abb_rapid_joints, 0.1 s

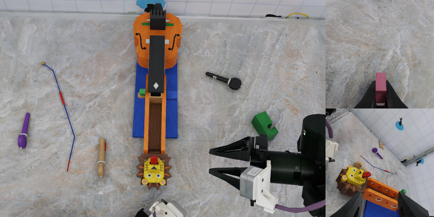R joints 12 60 36 -9 -67 -79, 218 -103 218, 15 96 -23, 68 7 73, 39. L joints -77 103 23 46 -27 -17, 164 -37 17, 62 -61 -49, -70 -72 1, 9. Camera 1 8 841, 47 -2 -88, 1 -100 2
T_ROB_R: MoveAbsJ [11.7,59.8,35.5,-9.0,-66.6,-79.1], vmax, fine, tool0;
T_ROB_R: g_MoveTo 38.7;
T_ROB_L: MoveAbsJ [-76.7,103.0,23.5,46.3,-26.7,-17.1], vmax, fine, tool0;
T_ROB_L: g_MoveTo 9.1;

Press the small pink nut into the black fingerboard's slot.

T_ROB_R: MoveAbsJ [12.6,62.1,37.8,-17.1,-65.0,-67.6], vmax, fine, tool0;
T_ROB_R: g_MoveTo 27.8;
T_ROB_L: MoveAbsJ [-76.8,103.0,23.5,46.3,-26.8,-17.1], vmax, fine, tool0;
T_ROB_L: g_MoveTo 19.3;
